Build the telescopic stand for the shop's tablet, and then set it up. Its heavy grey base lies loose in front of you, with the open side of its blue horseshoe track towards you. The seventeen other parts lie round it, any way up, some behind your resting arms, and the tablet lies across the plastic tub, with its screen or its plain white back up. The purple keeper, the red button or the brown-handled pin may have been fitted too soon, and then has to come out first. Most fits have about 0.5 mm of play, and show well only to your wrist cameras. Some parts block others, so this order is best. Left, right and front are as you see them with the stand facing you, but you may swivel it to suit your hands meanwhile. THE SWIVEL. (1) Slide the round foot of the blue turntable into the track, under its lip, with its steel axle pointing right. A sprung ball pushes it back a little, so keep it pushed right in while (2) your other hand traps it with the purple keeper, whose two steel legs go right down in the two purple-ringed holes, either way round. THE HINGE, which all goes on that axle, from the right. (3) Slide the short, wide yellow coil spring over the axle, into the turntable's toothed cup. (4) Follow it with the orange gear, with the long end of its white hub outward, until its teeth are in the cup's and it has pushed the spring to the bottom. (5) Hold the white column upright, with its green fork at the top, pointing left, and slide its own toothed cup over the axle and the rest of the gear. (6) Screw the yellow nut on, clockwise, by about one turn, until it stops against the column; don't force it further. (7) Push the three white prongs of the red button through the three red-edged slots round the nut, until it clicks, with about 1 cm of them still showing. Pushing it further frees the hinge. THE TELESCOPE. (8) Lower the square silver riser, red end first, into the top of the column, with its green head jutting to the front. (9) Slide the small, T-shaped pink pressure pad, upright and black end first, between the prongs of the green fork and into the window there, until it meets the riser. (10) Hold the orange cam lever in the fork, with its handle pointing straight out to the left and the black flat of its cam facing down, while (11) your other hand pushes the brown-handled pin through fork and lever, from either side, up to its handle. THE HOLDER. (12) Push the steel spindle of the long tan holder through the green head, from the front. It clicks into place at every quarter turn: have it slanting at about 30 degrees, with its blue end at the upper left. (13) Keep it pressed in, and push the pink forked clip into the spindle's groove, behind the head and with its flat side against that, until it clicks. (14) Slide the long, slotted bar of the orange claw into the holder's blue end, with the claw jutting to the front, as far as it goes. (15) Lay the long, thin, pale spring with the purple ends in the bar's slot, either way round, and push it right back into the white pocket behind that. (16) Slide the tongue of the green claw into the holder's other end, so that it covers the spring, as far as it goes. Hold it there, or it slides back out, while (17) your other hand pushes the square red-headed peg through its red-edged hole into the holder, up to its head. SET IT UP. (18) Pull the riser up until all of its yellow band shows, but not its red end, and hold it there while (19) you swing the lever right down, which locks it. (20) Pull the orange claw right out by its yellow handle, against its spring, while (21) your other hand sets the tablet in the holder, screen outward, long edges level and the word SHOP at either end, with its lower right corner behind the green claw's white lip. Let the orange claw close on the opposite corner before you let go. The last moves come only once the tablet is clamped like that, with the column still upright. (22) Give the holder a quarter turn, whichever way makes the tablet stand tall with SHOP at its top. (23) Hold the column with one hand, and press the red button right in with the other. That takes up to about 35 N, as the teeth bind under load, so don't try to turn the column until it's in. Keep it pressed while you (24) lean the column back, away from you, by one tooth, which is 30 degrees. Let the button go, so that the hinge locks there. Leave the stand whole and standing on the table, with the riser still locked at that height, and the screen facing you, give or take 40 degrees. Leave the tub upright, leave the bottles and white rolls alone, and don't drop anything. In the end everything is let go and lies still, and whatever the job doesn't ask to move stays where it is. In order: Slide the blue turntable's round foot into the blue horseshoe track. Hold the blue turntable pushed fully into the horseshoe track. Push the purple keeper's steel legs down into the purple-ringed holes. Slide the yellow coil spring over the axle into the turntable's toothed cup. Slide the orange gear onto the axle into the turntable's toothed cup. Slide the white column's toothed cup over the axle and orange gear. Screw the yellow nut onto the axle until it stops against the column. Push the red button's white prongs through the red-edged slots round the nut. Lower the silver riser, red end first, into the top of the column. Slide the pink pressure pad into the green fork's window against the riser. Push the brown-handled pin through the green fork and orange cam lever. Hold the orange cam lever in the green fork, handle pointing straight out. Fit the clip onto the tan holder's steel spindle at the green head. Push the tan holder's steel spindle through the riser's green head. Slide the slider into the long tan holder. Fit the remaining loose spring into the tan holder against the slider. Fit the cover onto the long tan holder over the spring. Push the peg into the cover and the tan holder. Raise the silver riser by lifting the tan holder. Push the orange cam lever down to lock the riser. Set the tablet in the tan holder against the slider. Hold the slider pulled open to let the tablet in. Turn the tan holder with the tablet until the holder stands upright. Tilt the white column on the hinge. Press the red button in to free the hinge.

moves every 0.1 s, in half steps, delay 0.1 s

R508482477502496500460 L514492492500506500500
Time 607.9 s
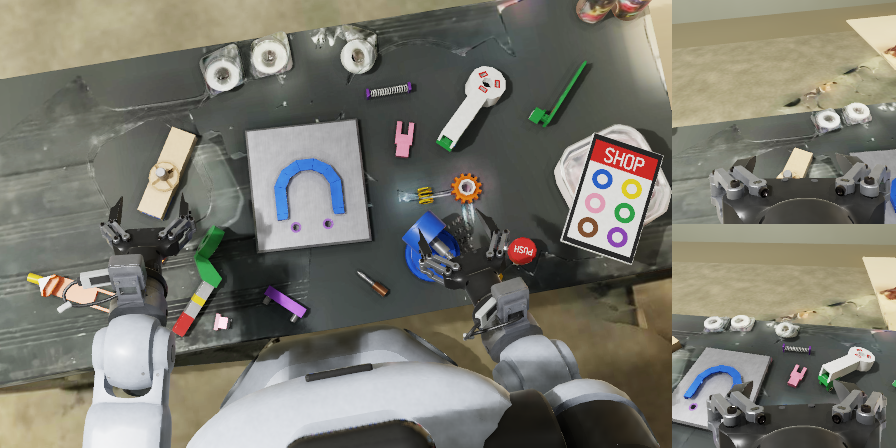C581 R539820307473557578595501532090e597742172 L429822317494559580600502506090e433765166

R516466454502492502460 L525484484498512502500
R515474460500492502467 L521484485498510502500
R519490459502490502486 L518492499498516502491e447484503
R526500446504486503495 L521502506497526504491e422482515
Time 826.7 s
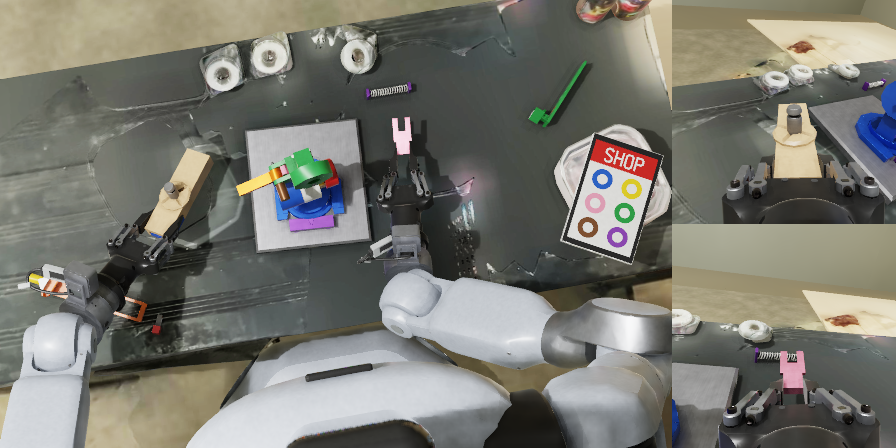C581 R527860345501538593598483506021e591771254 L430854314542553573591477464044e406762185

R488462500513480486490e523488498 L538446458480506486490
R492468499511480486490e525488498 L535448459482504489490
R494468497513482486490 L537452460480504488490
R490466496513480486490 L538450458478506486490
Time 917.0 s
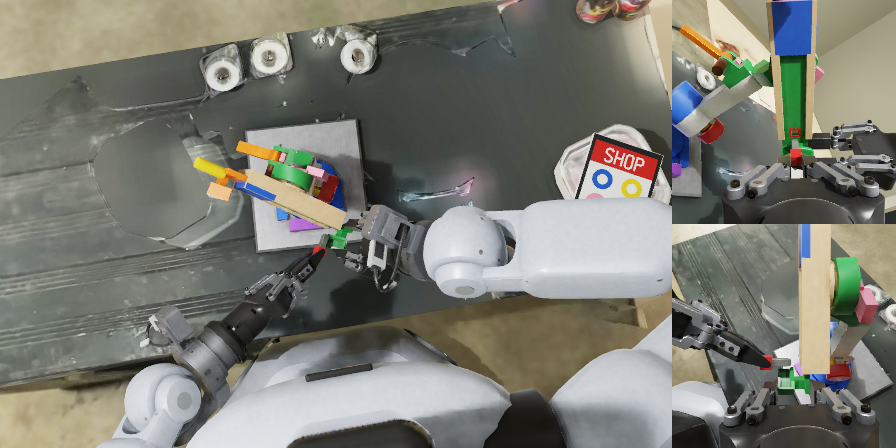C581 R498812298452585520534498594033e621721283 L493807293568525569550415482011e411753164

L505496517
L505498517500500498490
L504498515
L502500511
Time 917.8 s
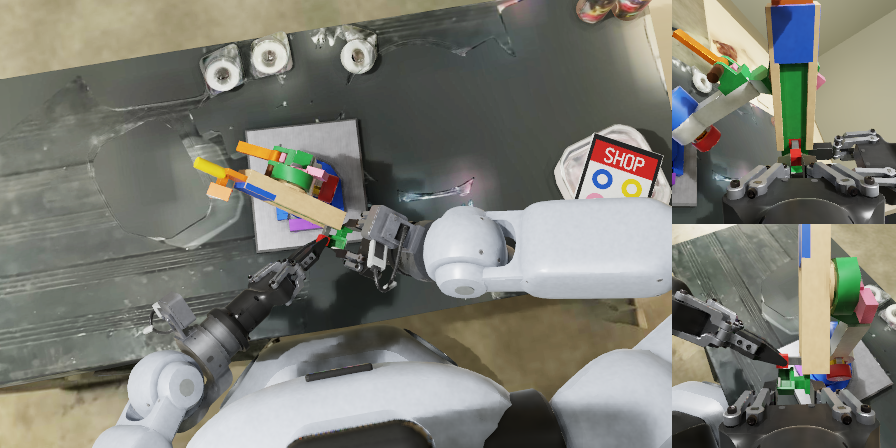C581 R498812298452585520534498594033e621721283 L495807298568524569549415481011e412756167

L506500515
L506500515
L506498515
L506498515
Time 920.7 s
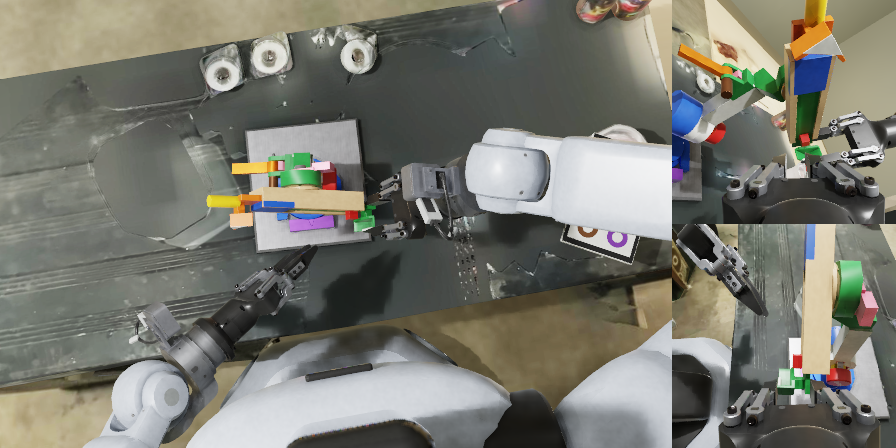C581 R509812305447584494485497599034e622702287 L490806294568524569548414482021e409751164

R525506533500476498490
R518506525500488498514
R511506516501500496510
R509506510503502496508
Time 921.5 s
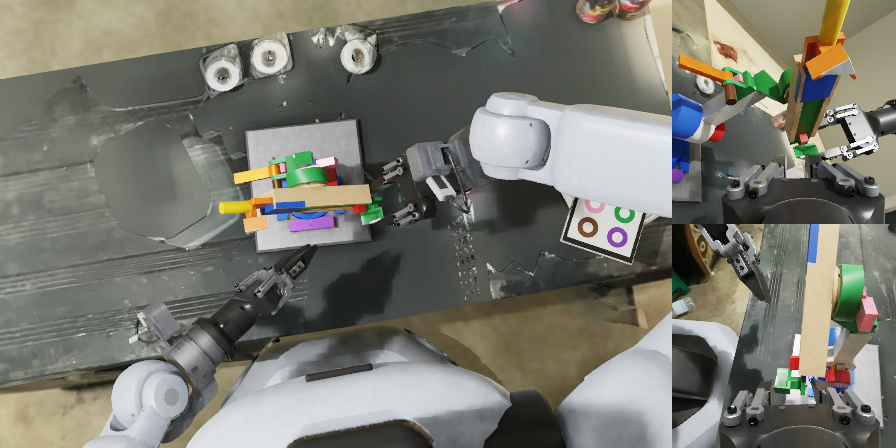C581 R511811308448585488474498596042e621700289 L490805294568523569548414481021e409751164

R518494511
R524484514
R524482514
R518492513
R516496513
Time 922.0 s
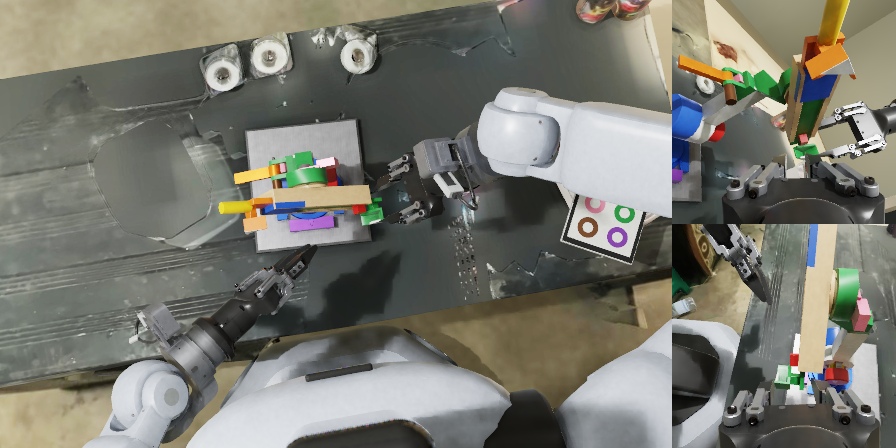C581 R513808308448585488474498596042e623699287 L490805294568523569548414481021e409751164

R518494513
R518492513
R518492513
R518492513
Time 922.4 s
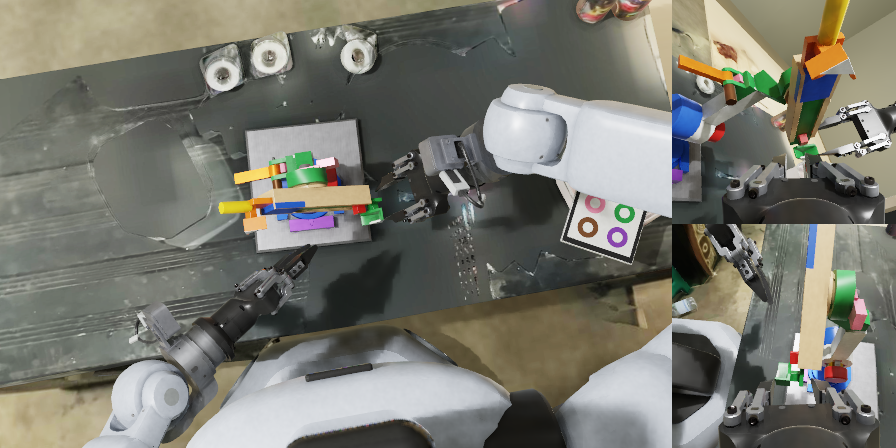C581 R515806309448585488474498596042e624698285 L490805294568523569548414481021e409751164

R516492513
R512496512
R510502512
R510504512
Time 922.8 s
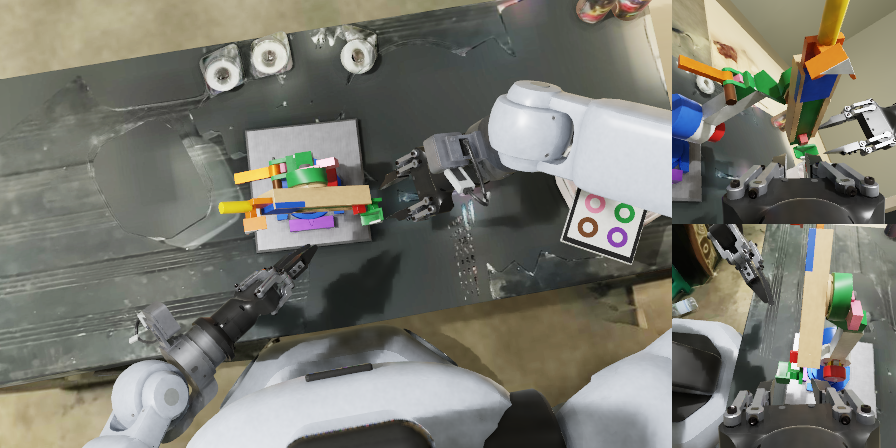C581 R515804309448585488474498596042e625697284 L490805294568523569548414481021e409751164

R510504512
R510504512
R510504512
R509504510
R505504505
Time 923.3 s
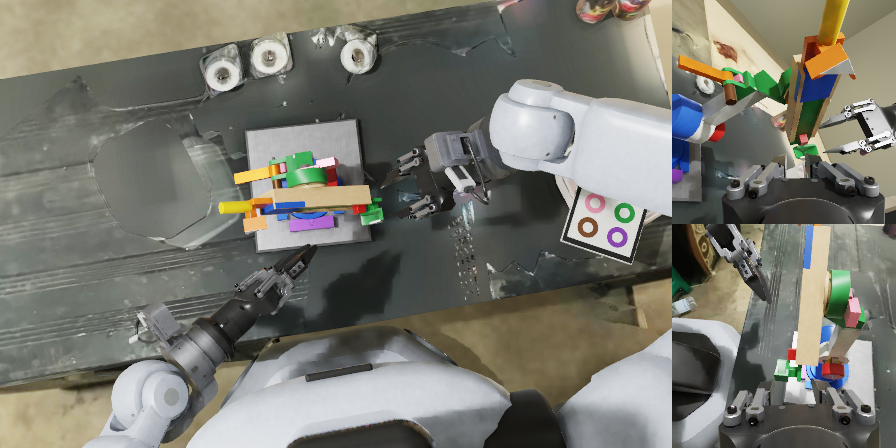C581 R516804310449585489474498597042e625697284 L490805294568523569548414481021e409751164

R504502503
R504502503
R504502503
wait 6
R504476501499502504500 L479492480498502500479
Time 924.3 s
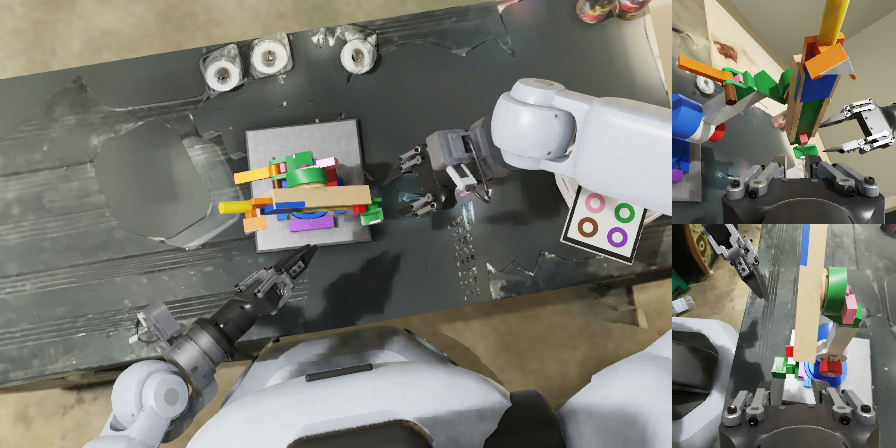C581 R517804310449585489475497597042e626696283 L490805294568523569548414481021e407750164

R506450501499502508500 L458484460494506501479
R502456502499502508500 L463492465493506503488
R482456501501502508500 L463488469494506501500
R466450496498502510500 L452484461490508500500
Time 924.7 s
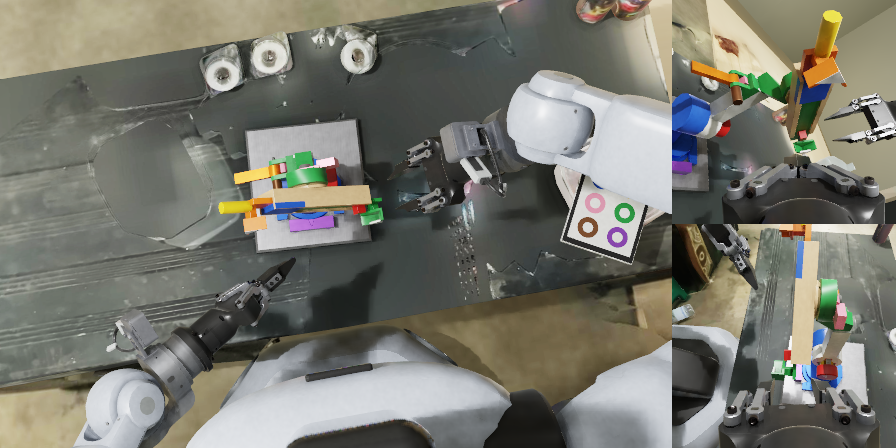C581 R518797311445583489477497597042e628695280 L484802289570525566548414482000e402743162

R456440495500502512500 L440484457487510502500
R474462498501500508500 L464490474493506503500
R466464496499500508500 L466502506491506503500
R452456494498502510500 L460508532488510500500
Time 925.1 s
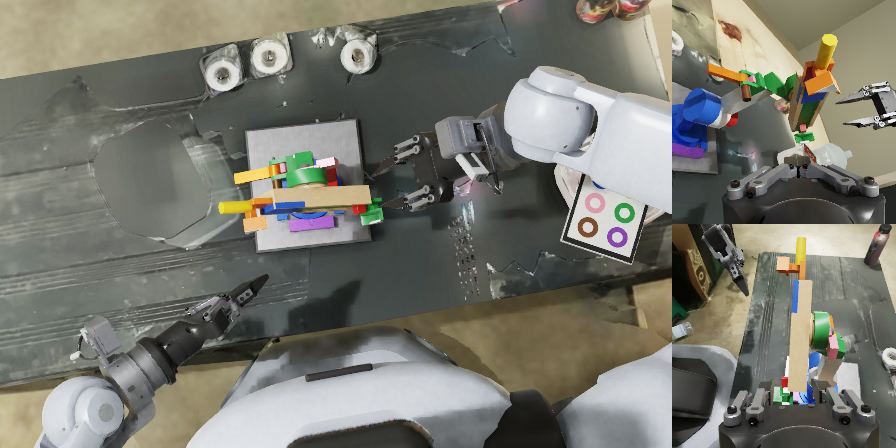C581 R511789310440579490478496598042e629694279 L475800283574530561547413486000e394734163

R440448494500502512500 L443510551491510503500
R439466492498502512500 L459516560489508502500
R437486491498502510500 L476522567489508502500e459520588
R437496487496502510500e477526530 L486522571489510502500e459520598
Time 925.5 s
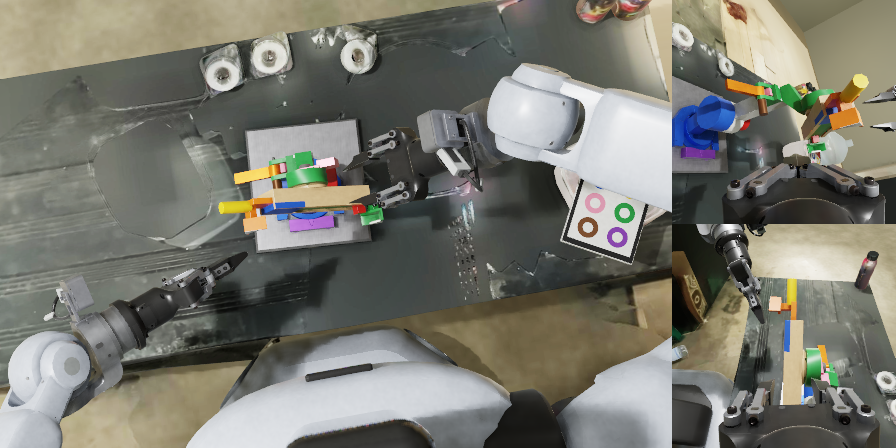C581 R499781310433574491482496598042e626695282 L467801295578534552546412490000e388738175

R455498488497500506500e484522520 L488524547491508505500
R463504492497500506500 L492522547491506503500
R460510495497502508500 L495526556490508500500e489524577
R457514493497502508500 L490524573490508500500e481516598
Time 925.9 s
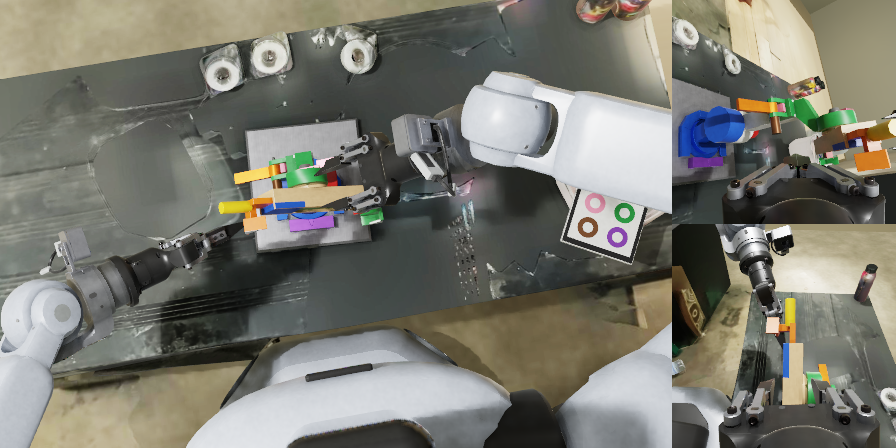C581 R491781309430571490482496598042e623698287 L466805304580538546546412492000e384742188

R470510495 L488522547491506503500
R474512496499500504500 L491522539493504503500
R474514498 L498524536492506501500e479486574
R475516492497502504500 L494522537494506501500e477478577
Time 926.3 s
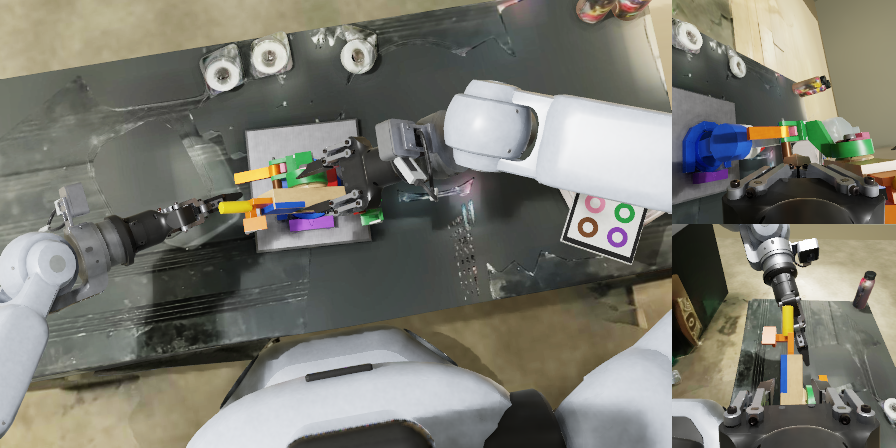C581 R485784308428569490483496599042e620701290 L465808315582540540546411495000e381744204

R481514495 L489522531493504503500
R487510496 L493518517495502503500
R492504497 L498516512496502501500
R496500497 L499520506e490486533
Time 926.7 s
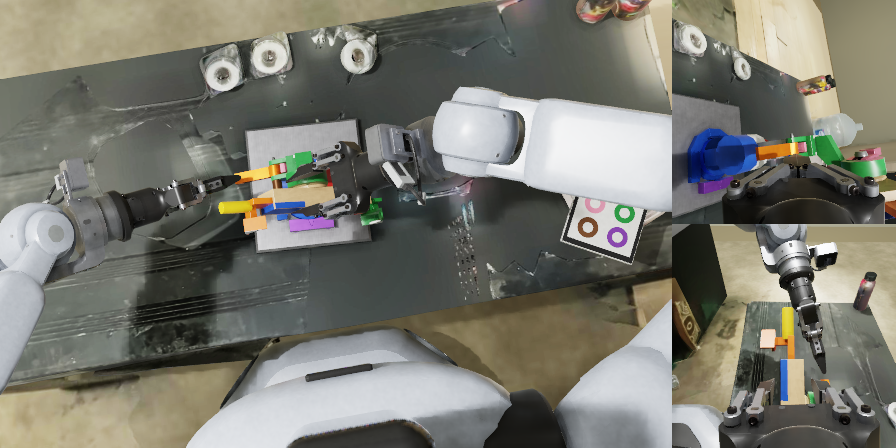C581 R482786308427568491484497599042e618703292 L464811320582542538547412496000e379741213

R496500497 L497522506e490484533
R496500497 L495522503498504502500
R496500497 L495520503
R496500497 L497518506496502501500
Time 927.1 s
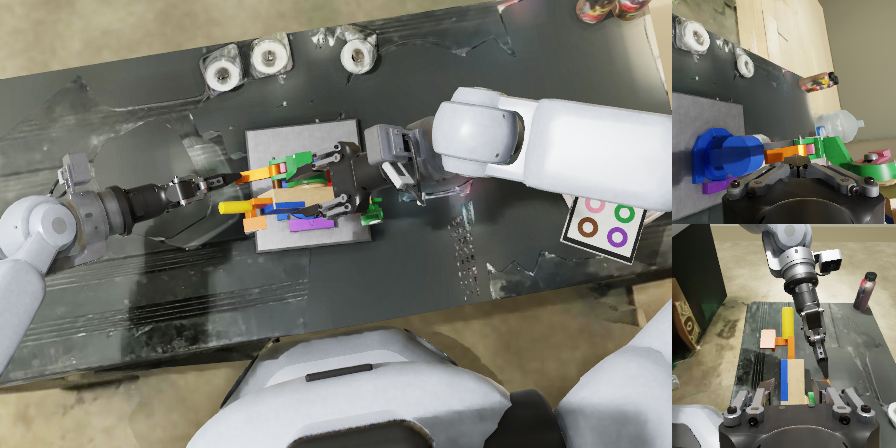C581 R482786308427568491484497599042e618703292 L464813322583542536547412496000e378740218

R496500497 L498518502e491482529
L500510502e490478525
L495510495
L496506497
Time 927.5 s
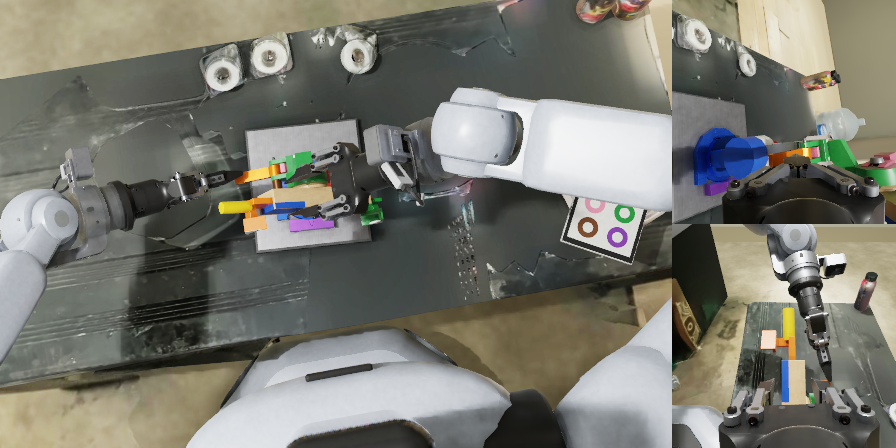C581 R482786307427568490484497599042e617703292 L464815323583543534547412497000e377738222

L496506499
L496504499
L498504498
L498504498
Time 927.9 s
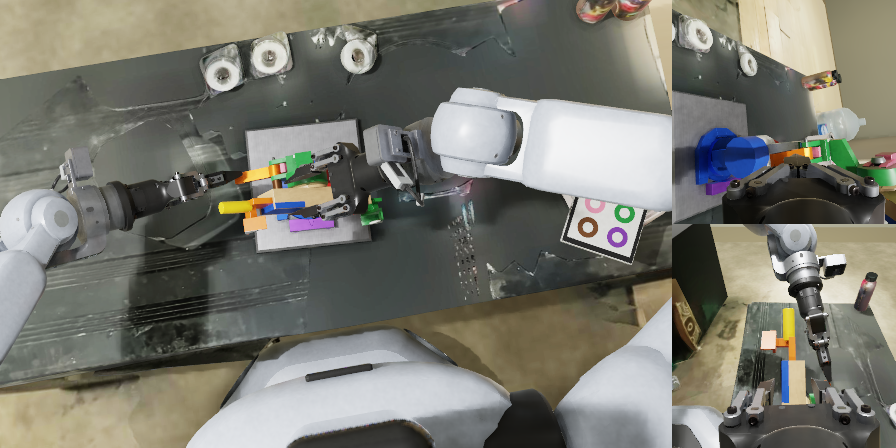C581 R482786307427568490484497599042e617703293 L464815323583543534547412497000e377738222

L498504498
L498504498
L498504498
L498504498
L498504498
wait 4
R490510498
R478520496
R477522494
R483520495
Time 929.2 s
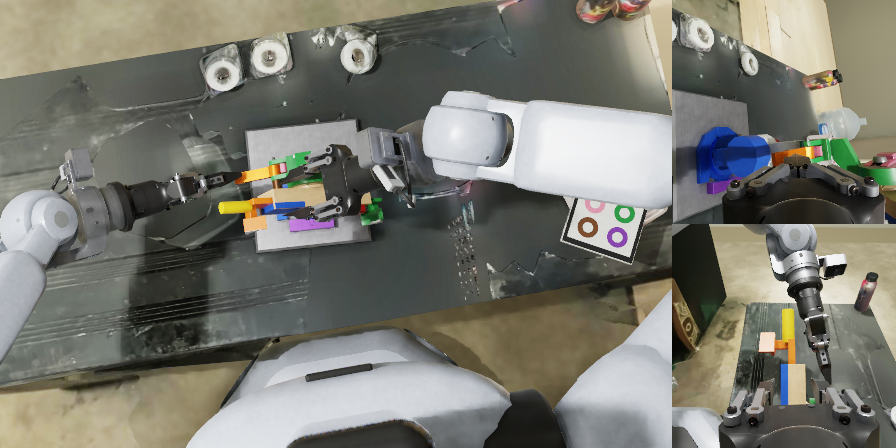C581 R479788307427567490484497599042e615705295 L464816322583543534547412497000e377738222

R484520497
R484520497
R490512496500500500460
R498506498500500500460
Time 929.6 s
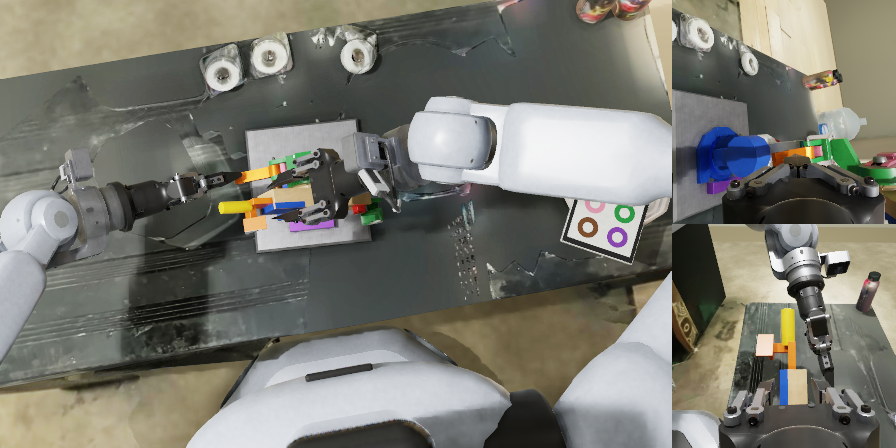C581 R476792307427567491485497599037e612707297 L464816322583543534547412497000e377738222

R502502498500500500469
R502502498500500500474
R502502498500500500474
R502502498500500500474
R502486498
R502468498
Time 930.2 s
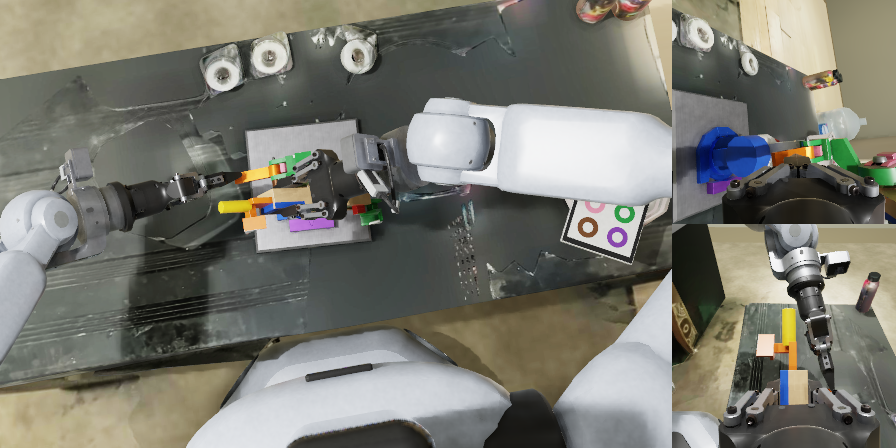C581 R475792307427567491485497599027e612707297 L464816322583543534547412497000e377738222

R500452500
R496442499
R492438499
R492440499
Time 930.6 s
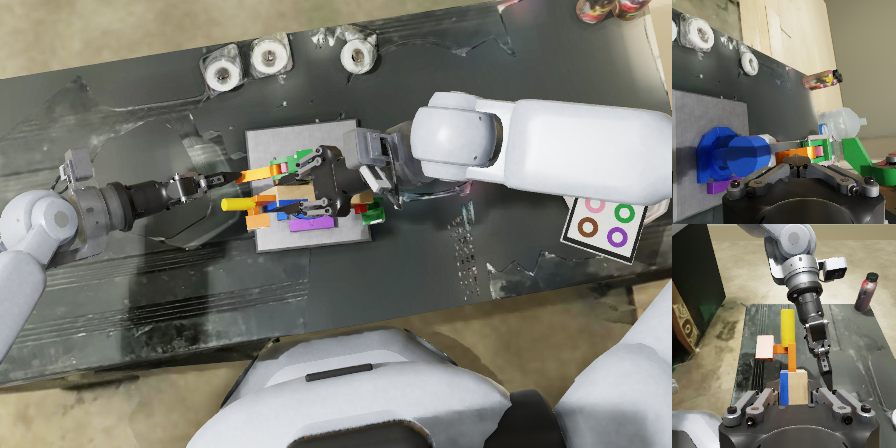C581 R477785307428568491485498599027e614704296 L464816322583543534547412497000e377738222

R492456499
R492474501
R494486501
R494488501
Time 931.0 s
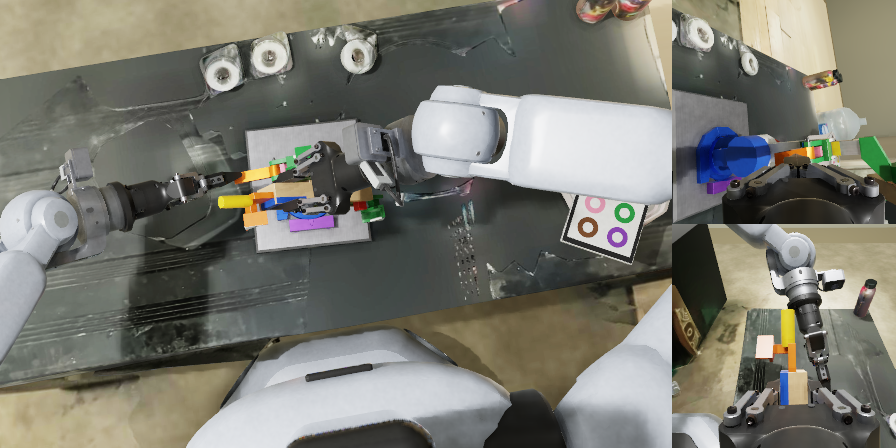C581 R476781306427568491485498599027e614702296 L464816322583543534547412497000e377738222

R494488501
R494488501
R496488501
R496492501
R498496500
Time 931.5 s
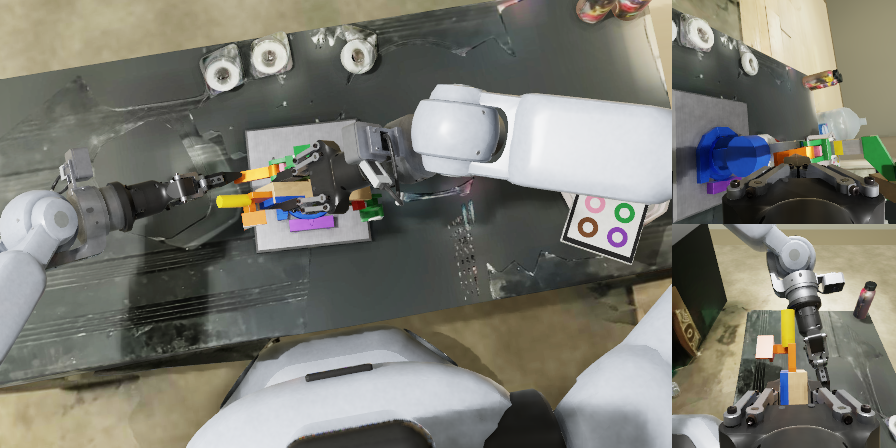C581 R476780306427568490485497599027e614702296 L464816322583543534547412497000e377738222

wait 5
R500492502 L500514500
R500488502 L498530500
R500490502 L506538501
L510538502e505502527
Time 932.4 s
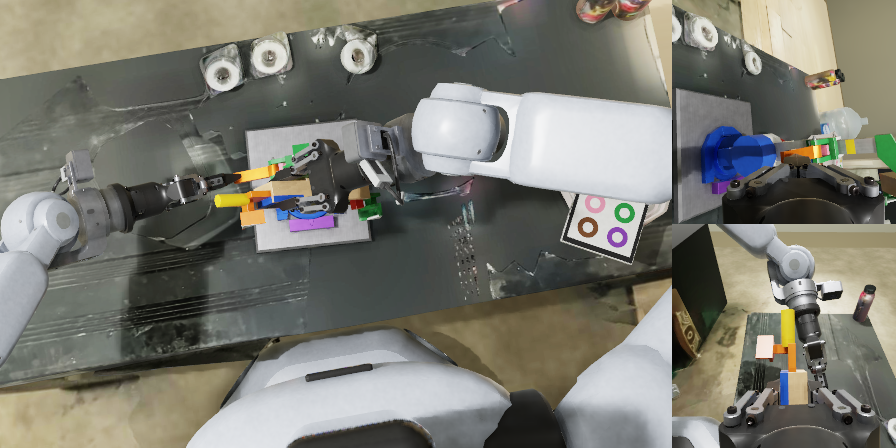C581 R475778306426567491485497599027e615701295 L463820323583543534547412497000e378739224

L516538503e504498533
L518540501
L524536502
Re497486506 L528532503
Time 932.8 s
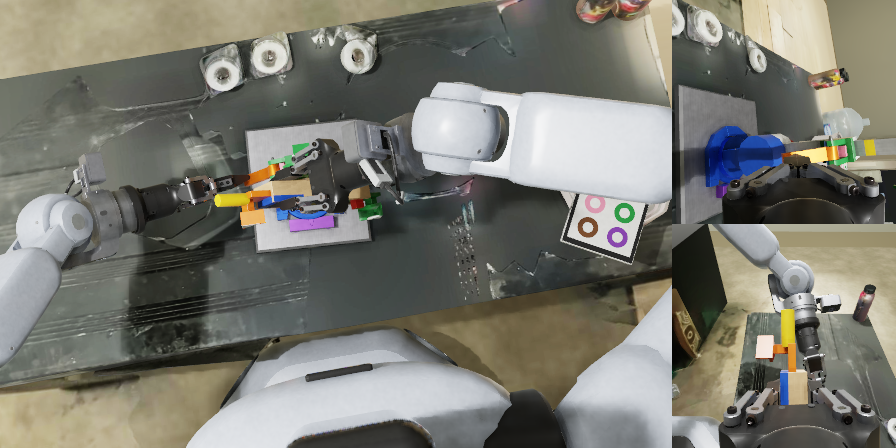C581 R476778306427567491485497599027e615701295 L467826324583543535547412497000e380740228

Re495486505 L520520499e505500521
L521516497e502494523
L522514500
L526512500
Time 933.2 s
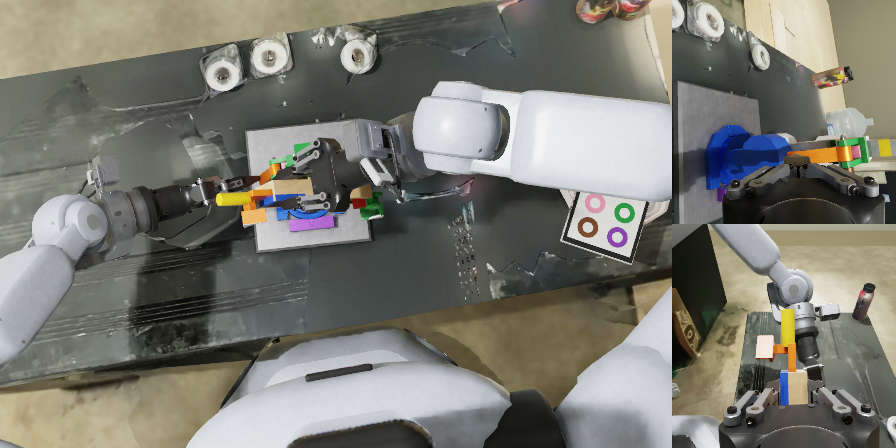C581 R476778307427567491485497599027e615700296 L470830324583544535547412497000e381741231

L518504501
L514502500
L516502503e499492518
L520502503e500490522
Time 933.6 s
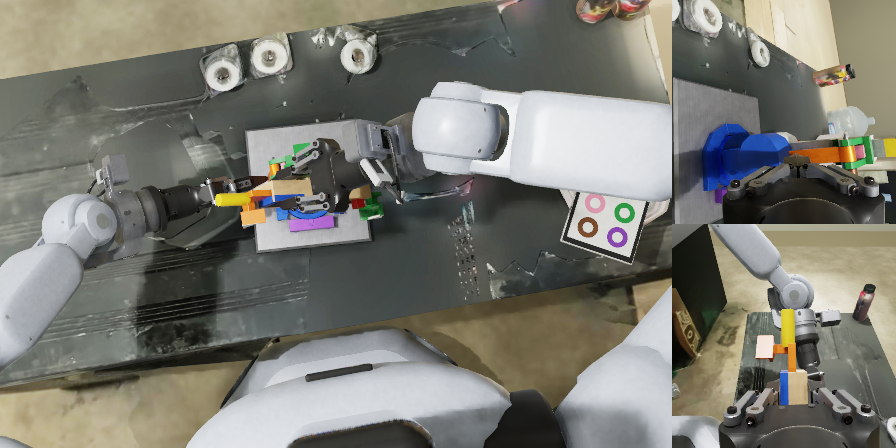C581 R476778306427567491485497599027e614699296 L473831324583544535547412498000e382742233

L520502501
Re495488505 L522500502
Re495488505 L520498501
L516494501
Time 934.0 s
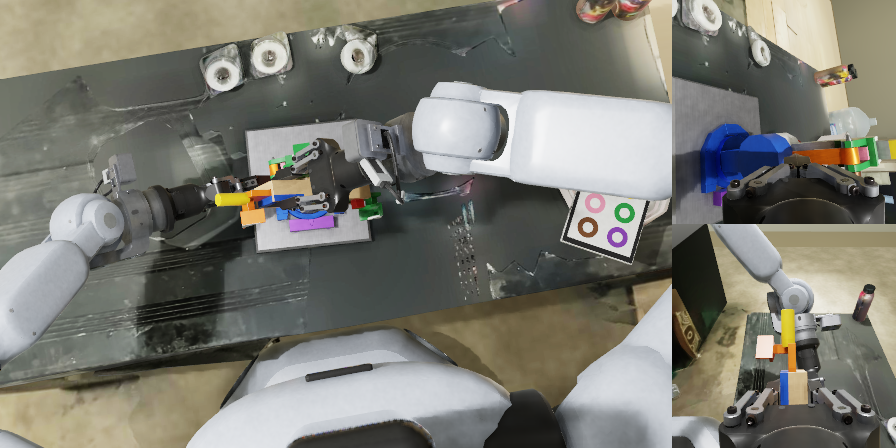C581 R476778307427567491485497599027e614699296 L474832325583544535548412498000e382741235

L512494500e500496510
L512494500
L511494498
L509494497
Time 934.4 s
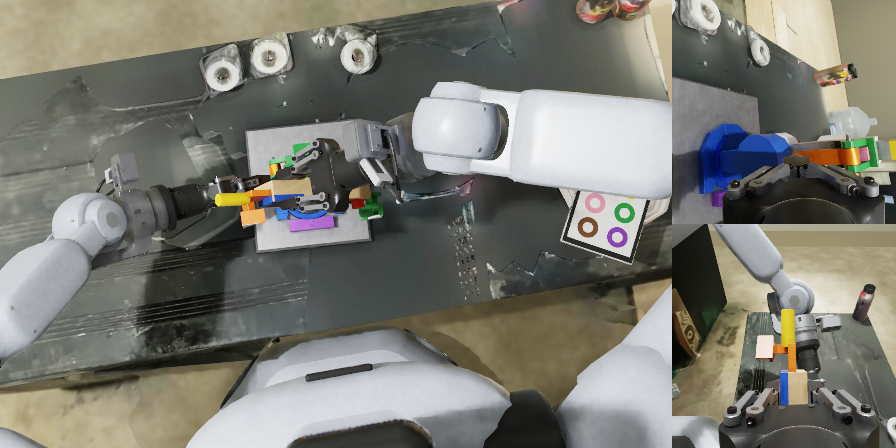C581 R476778307427567491485497599027e614698296 L475832325583544535548412498000e382741236

L510494500
L510494500
L510494500
L510494500
L510494500
L508494499
L508494499
L506496499
L506496499
L506496501
L506496501
L504496499
L504496501
L504496501
L504496501
L504496501
L504496501
L504496501
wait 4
R498504500501500492490 L475488490
R498506498502500486490 L451474479
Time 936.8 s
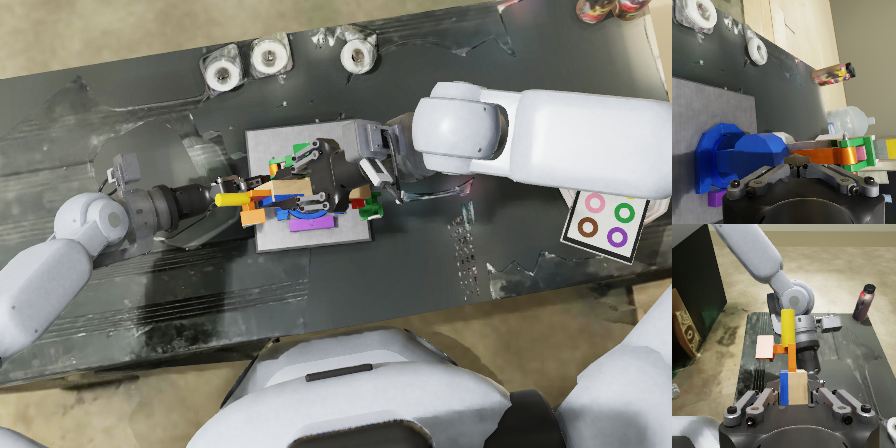C581 R476778307428569491485497599027e613698297 L476830324584543534546411497000e381739235

R498504498502500490514 L429472476508502503527
R498500500500500498510 L425474477513506506527
R500500500500500500508 L442486484511504506522
R526492500e514474488 L452482486519508507506
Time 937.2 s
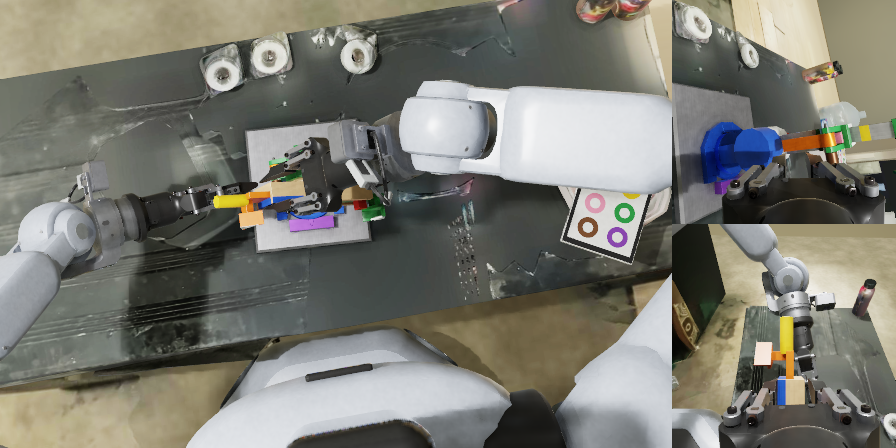C581 R474777307430571492484496599035e612696298 L466824320585541534547412490024e376734231

R546472504e531464471 L455474480529516507500
R559464508498504498500 L453462480533516510500
R562466507496504499500 L460456483533514510500
R566490507493510505490 L473448481533516508500
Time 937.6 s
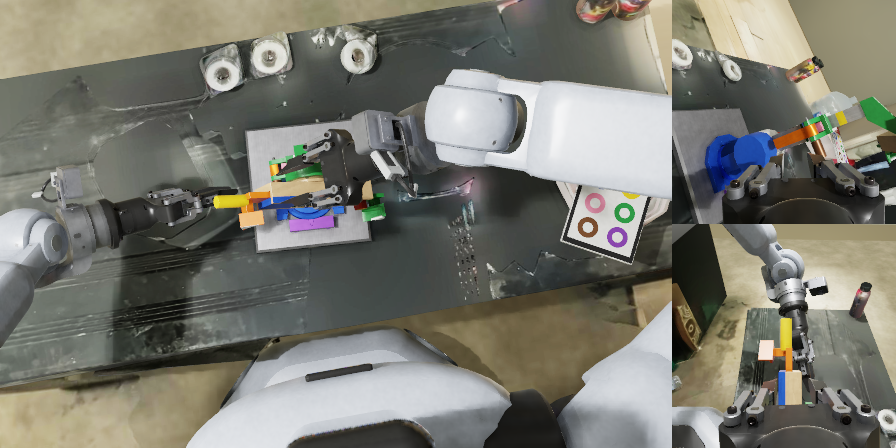C581 R482769307429570491484497599035e618692292 L459816316587537533548418467027e373728227

R567512513492516511490 L476448484533516510500
R572536508487522516493 L476446486533516510500
R574542509484524520500 L478442486533516508500
R553538501488516510500 L483468495519508505500
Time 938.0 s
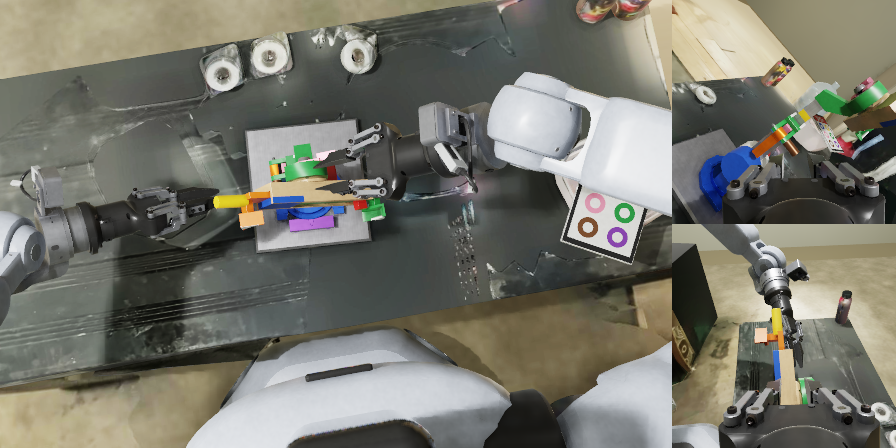C581 R493769310420560496495500600027e629693278 L457804312589533530545432443027e370721222

R552538505490518510500 L483470495519508505500
R560538506489522518500 L484460489527512507500
R558546504486518510500 L481468495521508508500
R556544504486518510500 L483468495521508508500
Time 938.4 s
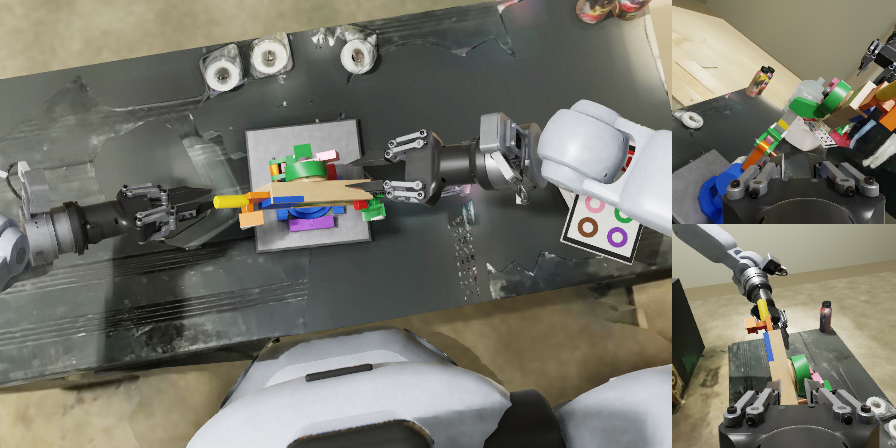C581 R504774312413550504509507599027e636696265 L455795310591531527541444428027e368717219

R561540508487522518500 L484456489527514507500
R558546504486518510500 L483466495519508505500
R554546503486518512500 L484466497521508506500
R562542507486522520500 L484458489529512507500
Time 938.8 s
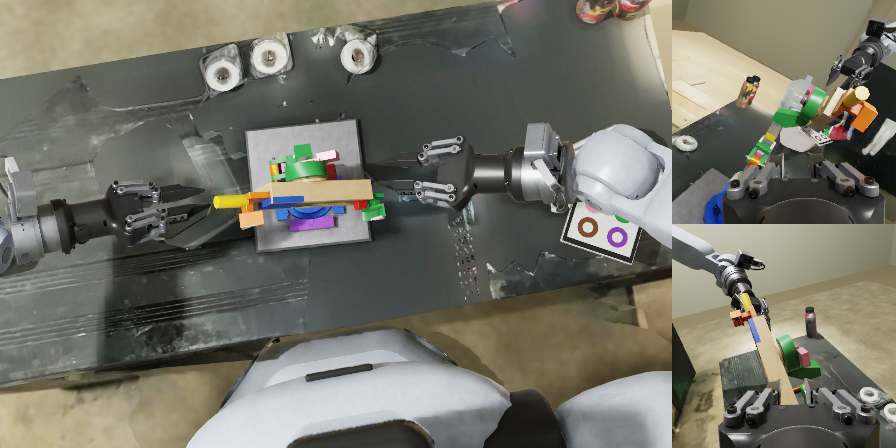C581 R512776315408537512519514597027e638696260 L455787307593529524535458416027e367713217

R559550500486518510500 L482466497521508506500
R557548498486518510500 L485466495519508507500
R561544500487522518500 L485456491527512509500
R558552494486516510500 L484464497521508506500
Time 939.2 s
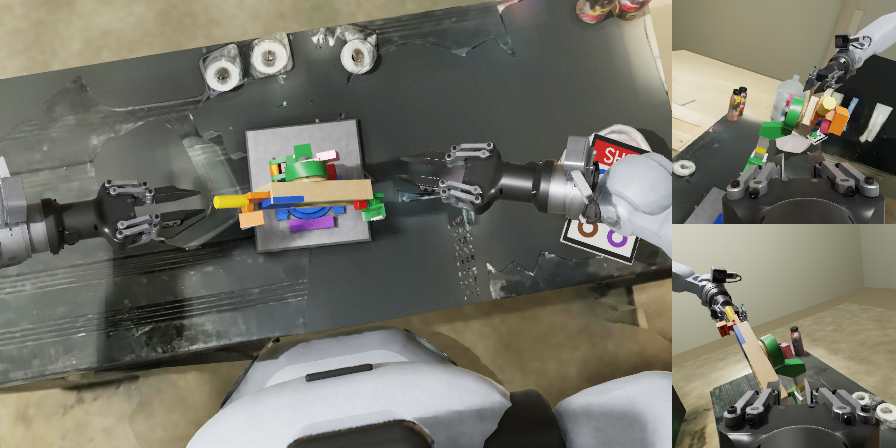C581 R523782317406525524530524592027e638698258 L453778305594529520528475407027e366709214

R554550491486516510500 L487466496521508506500
R560546496486520520500 L488458490527512507500
R551552486486514512500 L486466498521508506500
R551554484486516510500e498526502 L490472498517506505500
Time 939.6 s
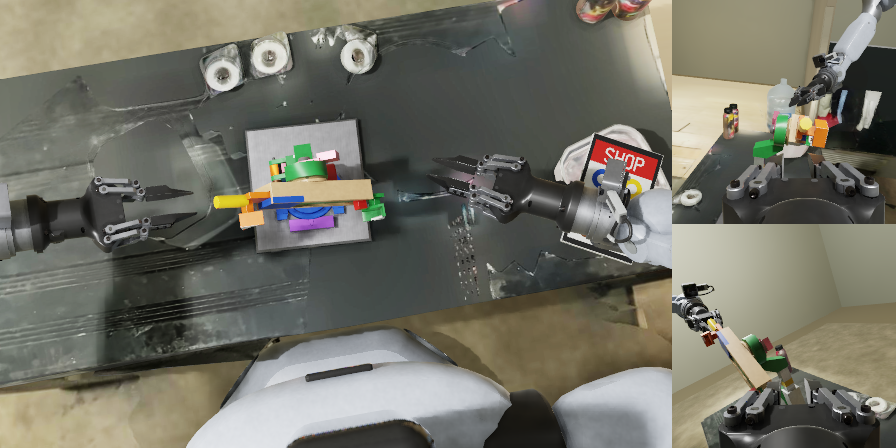C581 R531787318407517532536533587027e637700260 L453771303594528518522489403027e366706211

R559548488487520518500e495536503 L491466492519508505500
R550550482486514512500 L488472498515506505500
R549548484488514510500 L506486503510504504500
R557544485487520518500 L522492504510502504500
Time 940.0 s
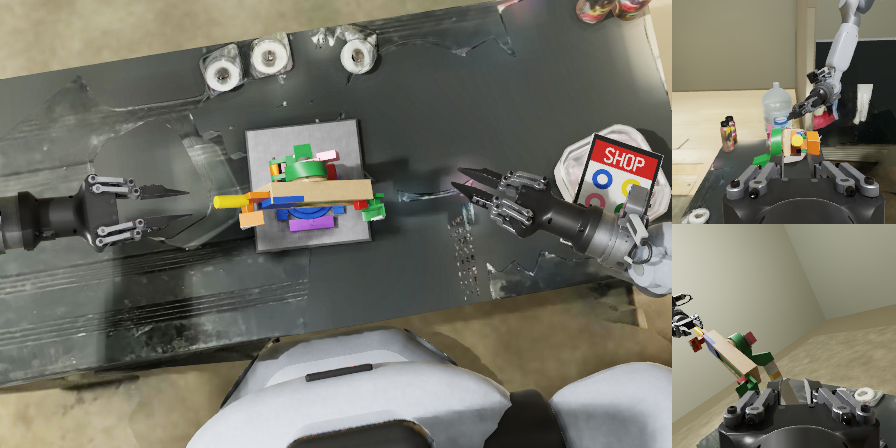C581 R540793317410508542542543580027e637706260 L453766301595528515516500401027e365704210

R548546482488516512500 L517492505508500501500
R550546482487518514500 L501498504
R558546483486522520500 L493504507
R546546479488514512500 L491504507
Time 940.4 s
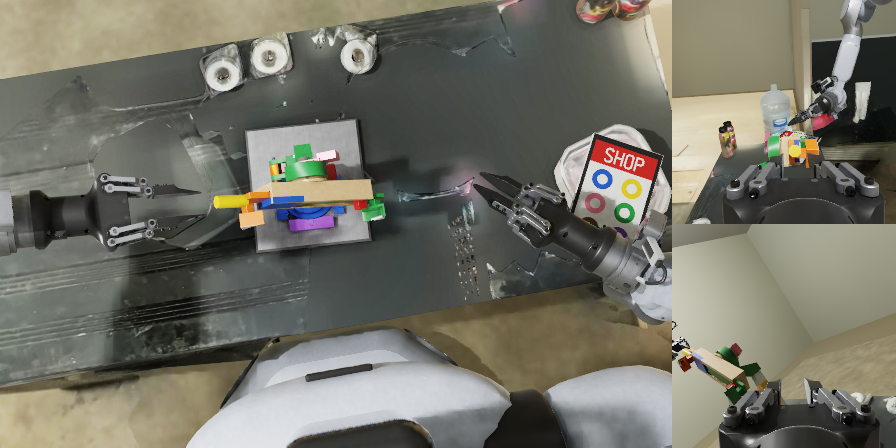C581 R551800315417498556546556570027e637717252 L457764301595528515514503401027e365704210

R546544478488514512500 L491504505
R556544479486520520500 L491504505
R539544472487514514500 L491504505
R541544473487514514500e490544450 L491504507
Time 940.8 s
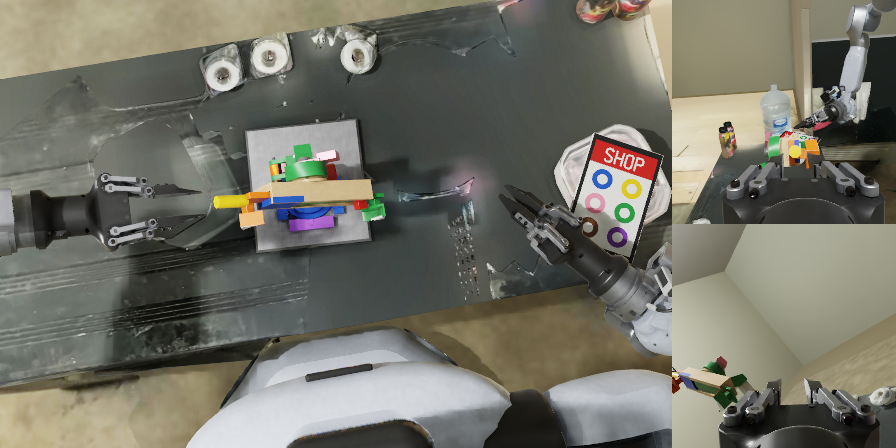C581 R559806313424493564546564562027e635726247 L457764301595528515514503401027e365704210

R555544475488520520500e485554435 L491504507
R545542473489516514500 L491504505
R543540473487516514500 L491504505
R553542475486522520500 L491504505
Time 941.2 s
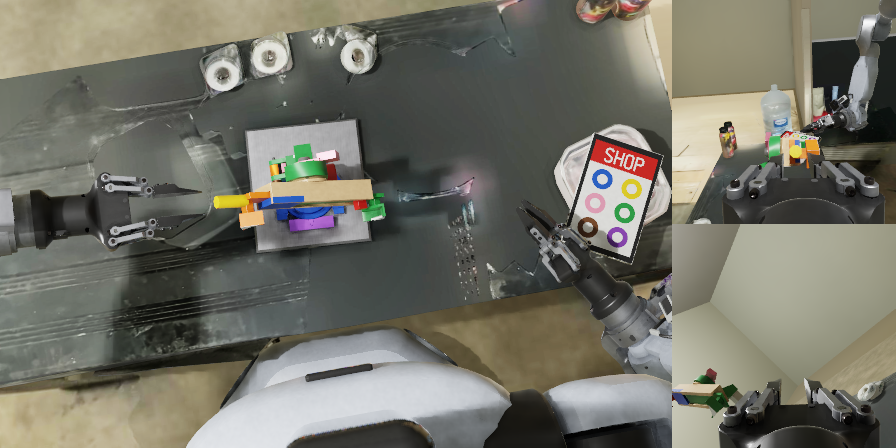C581 R568812311435487575544574551027e631736237 L457764301595528515514503401027e365704210

R536540468487514514500e480538440 L491504505
R538540468489514514500e475540423 L491504505
R559540474488522520500 L493502503
R542538471489516516500
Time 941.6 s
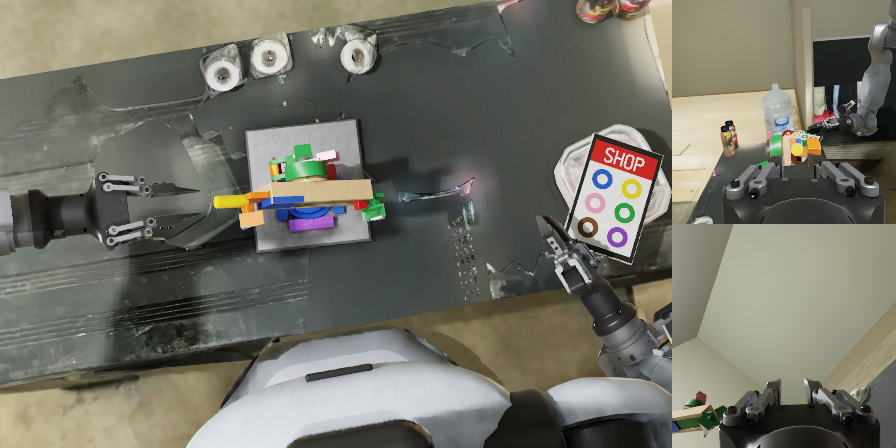C581 R576819306447485583539583540027e626744225 L456764302595528516515504401027e365704210

R544536471489516514500e461534422
R554540469488522520500
R542538467489518516500
R542536469489516514500
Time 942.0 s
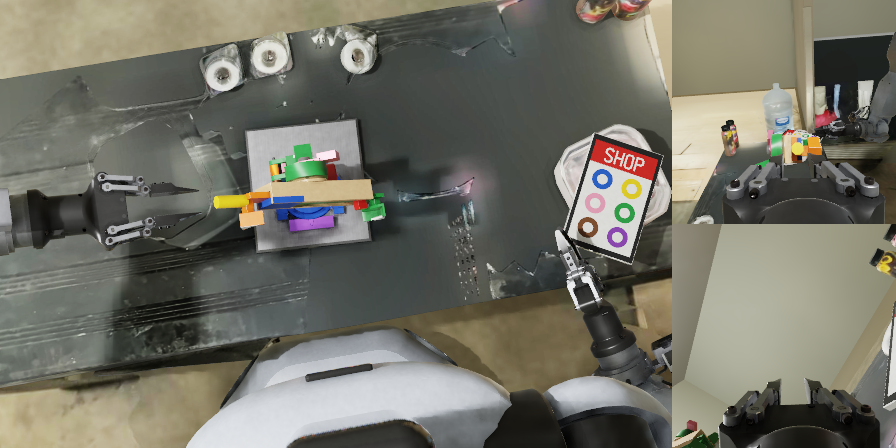C581 R583825302458484589534589531027e618751211 L456764302595528516515504401027e365704210

R554540471488520520500
R538536466489516516500
R542536469489518516500
R552540468488520522500
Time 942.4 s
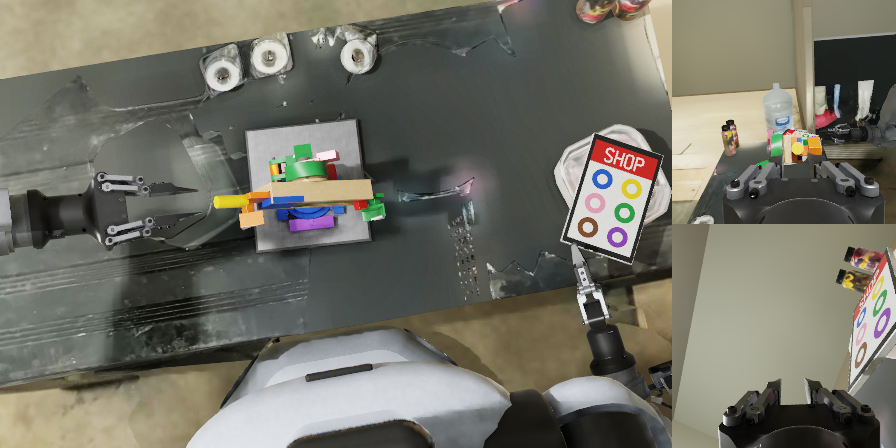C581 R592831298473485595525594522027e607757202 L456764302595528516515504401027e365704210

R534536469489516516500
R540536470489516514500
R550540468488520522500
R533534471491514517500
